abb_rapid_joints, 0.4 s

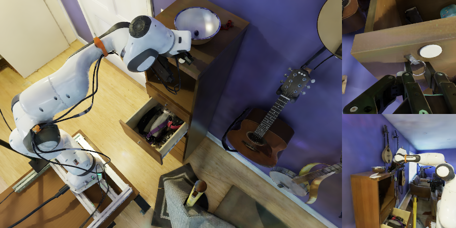R joints 1 -10 -16 -97 1 125 -5, 618 -176 616, 62 -10 -78, 17 99 1, 22. Camera 108 -554 1327, 33 31 -89, 69 -72 0
MoveAbsJ [0.8,-10.3,-16.1,-97.5,1.2,125.3,-5.3], vmax, fine, tool0;
g_MoveTo 22.3;

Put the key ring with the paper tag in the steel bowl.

MoveAbsJ [0.7,-1.9,-18.5,-74.7,5.5,109.8,-9.1], vmax, fine, tool0;
g_MoveTo 0.5;
